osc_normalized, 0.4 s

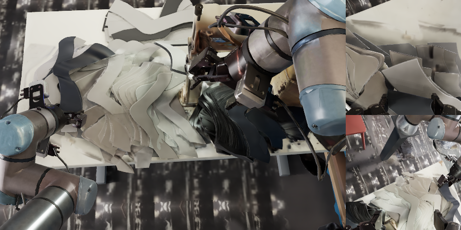R 353 -57 413, 2 41 -91, 38 84 39, 79. L 454 313 122, 53 -11 -84, 30 95 7, 68. Camera 77 29 1011, 37 -2 -93, -4 -100 0

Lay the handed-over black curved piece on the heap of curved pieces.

[0.000, 0.000, 0.000, 0.000, 0.000, 0.000, -0.80, 0.000, -0.002, -0.003, 0.003, -0.003, -0.003, -0.19]
